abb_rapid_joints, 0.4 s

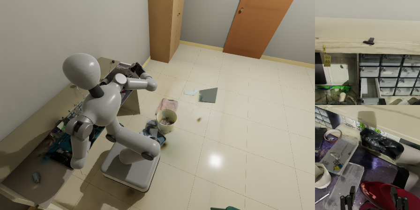R joints -55 43 60 -90 33 8 68, 257 -537 159, 71 38 -59, 48 -88 1, 69. L joints -12 19 71 -97 -35 -3 64, 408 8 67, 95 -6 -31, -4 -100 6, 40. Camera -610 515 1236, 24 -61 -75, -93 -36 0
T_ROB_R: MoveAbsJ [-55.2,42.7,59.8,-90.2,32.6,8.1,67.6], vmax, fine, tool0;
T_ROB_R: g_MoveTo 69.4;
T_ROB_L: MoveAbsJ [-12.4,18.9,70.8,-96.6,-35.5,-3.2,63.8], vmax, fine, tool0;
T_ROB_L: g_MoveTo 40.4;

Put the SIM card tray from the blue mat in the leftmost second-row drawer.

T_ROB_L: MoveAbsJ [-11.5,19.8,71.1,-100.6,-35.0,-1.4,66.0], vmax, fine, tool0;
T_ROB_L: g_MoveTo 25.9;
